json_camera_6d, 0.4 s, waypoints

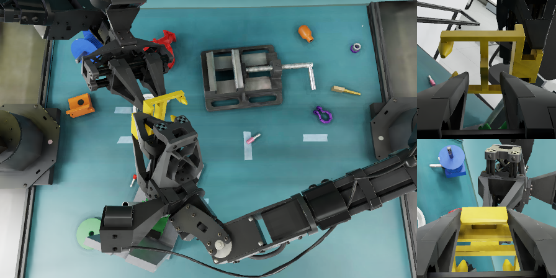R -106 -15 426, -60 -66 46, 22 -68 -70, 40. L -90 -58 466, 53 81 -26, -76 32 -56, 28. Camera 673, -2 -23 -97
{"right": {"position": [-0.106, -0.015, 0.426], "rotation": [-0.769, 0.316, -0.556, 0.222, -0.683, -0.696], "gripper": 0.040}, "left": {"position": [-0.090, -0.058, 0.466], "rotation": [0.370, -0.496, -0.786, -0.761, 0.324, -0.563], "gripper": 0.028}}

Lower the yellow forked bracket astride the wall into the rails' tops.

{"right": {"position": [-0.106, -0.015, 0.426], "rotation": [-0.768, 0.316, -0.556, 0.222, -0.684, -0.695], "gripper": 0.028}, "left": {"position": [-0.084, -0.048, 0.463], "rotation": [0.369, -0.496, -0.786, -0.759, 0.327, -0.563], "gripper": 0.028}}
